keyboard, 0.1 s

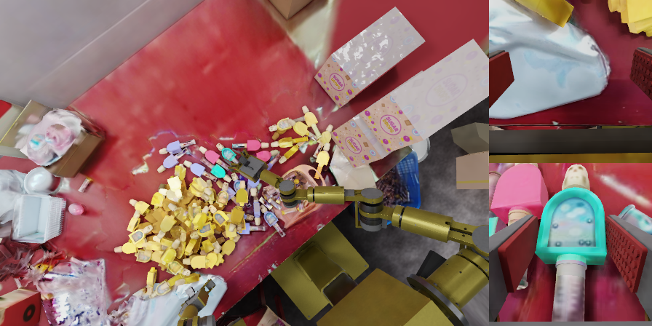R -64 1269 158, -65 63 42, 63 14 76, 50. L -180 1176 -407, 0 100 -1, 76 1 66, 83. Camera 1304, 0 100 10, 100 0 0

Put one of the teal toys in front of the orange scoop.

R> r8 s3 x13
